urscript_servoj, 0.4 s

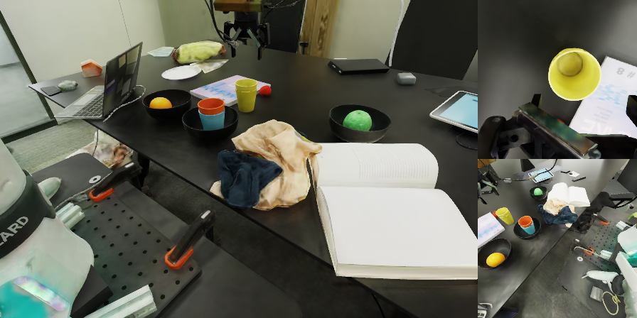R joints 13 53 9 -66 -8 119 4, 725 247 186, 1 1 -100, -32 95 0, 88. Camera 47 -307 419, 60 53 -60, 65 -76 -2
servoj([0.2287, 0.9233, 0.1519, -1.1563, -0.1481, 2.0809, 0.0640])
rq_move(1)

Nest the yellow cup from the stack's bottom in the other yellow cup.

servoj([0.2240, 0.8997, 0.1545, -1.1866, -0.1422, 2.0776, 0.0608])
rq_move(0)
